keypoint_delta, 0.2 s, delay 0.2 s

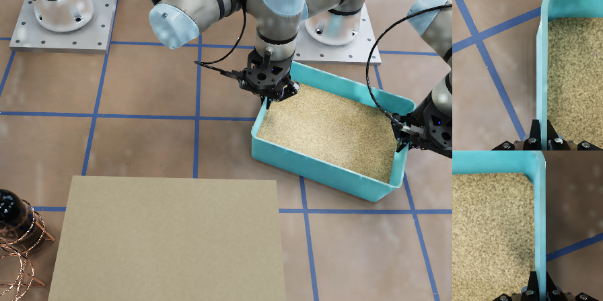R 138 734 555, 6 100 -2, -93 6 37, 6. L 430 732 445, -7 100 3, -93 -8 36, 6. Camera 809, 5 86 50, 100 -6 0

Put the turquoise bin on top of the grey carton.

R501416496496500502506499498 L501416499507500495497499499
